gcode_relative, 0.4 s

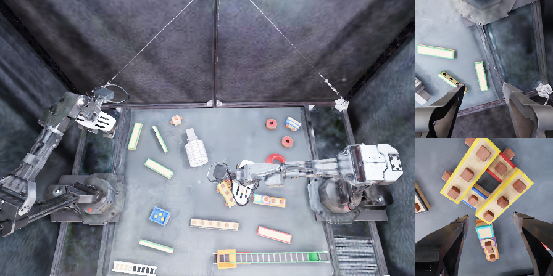R 24 -94 91, 2 2 -100, 96 -29 1, 55. L 189 402 236, 0 0 -100, 34 94 0, 56. Camera -188 18 1056, 40 2 -92, 0 -100 -2

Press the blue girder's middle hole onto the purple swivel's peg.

T1 G91 G1 X-8.7 Y2.1 Z1.4 A-0.6 B0.1 C17.1 S56.0
T2 G91 G1 X0.0 Y0.0 Z0.0 A0.0 B0.0 C0.0 S56.3
